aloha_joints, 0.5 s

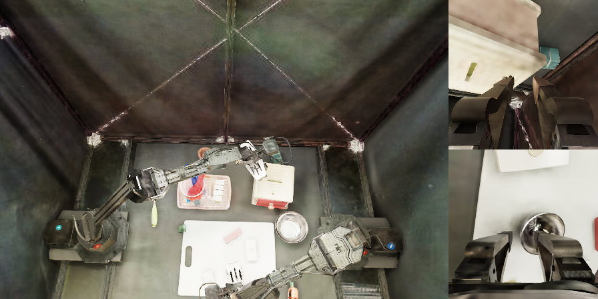R joints 25 29 2 -17 63 19, -145 -49 34, 26 7 -96, 93 26 27, 27. L joints 23 43 -39 0 49 0, 269 -147 136, 23 -54 -81, 92 40 0, 21. Camera -219 11 1253, 44 0 -90, 2 -100 2
[0.405, 0.755, -0.685, -0.008, 0.858, -0.007, 0.36, 0.443, 0.500, 0.032, -0.293, 1.104, 0.330, 0.48]

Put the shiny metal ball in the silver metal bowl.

[0.405, 0.755, -0.690, -0.008, 0.860, -0.007, 0.36, 0.441, 0.501, 0.033, -0.294, 1.105, 0.330, 0.00]
